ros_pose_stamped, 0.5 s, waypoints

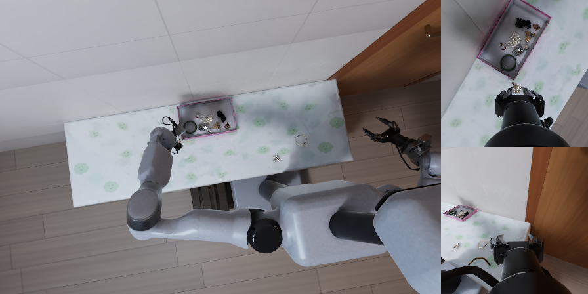R 288 -438 231, 71 33 -62, 40 -92 -3, 88. L 364 498 77, 3 -5 -100, -85 -52 0, 35. Camera 212 297 1284, 8 -2 -100, -17 -99 0
right_pose: {position: {x: 0.2880, y: -0.4378, z: 0.2307}, orientation: {x: -0.882, y: -0.175, z: -0.426, w: 0.103}}
right_gripper: {position: 0.0878}
left_pose: {position: {x: 0.3644, y: 0.4976, z: 0.0770}, orientation: {x: 0.872, y: -0.489, z: 0.028, w: 0.015}}
left_gripper: {position: 0.0353}

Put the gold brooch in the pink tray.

left_pose: {position: {x: 0.5012, y: 0.4320, z: 0.0729}, orientation: {x: 0.905, y: -0.409, z: 0.106, w: 0.046}}
left_gripper: {position: 0.0312}
